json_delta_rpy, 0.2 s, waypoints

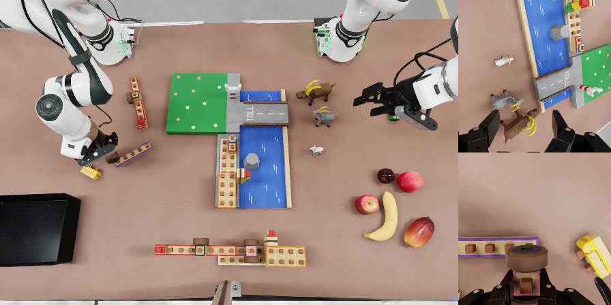R 508 -435 79, 1 0 -100, 52 -85 0, 32. L 467 418 332, -19 -44 -88, -21 -86 47, 68. Camera 855 34 1047, -33 -1 -94, 0 100 -2

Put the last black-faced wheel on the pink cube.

{"right": {"position": {"x": 14.5, "y": 9.1, "z": -7.5}, "rotation": {"roll": 0.9, "pitch": -0.8, "yaw": -0.4}, "grip": 0.00}, "left": {"rotation": {"roll": 0.0, "pitch": 0.0, "yaw": -0.1}, "grip": 0.75}}
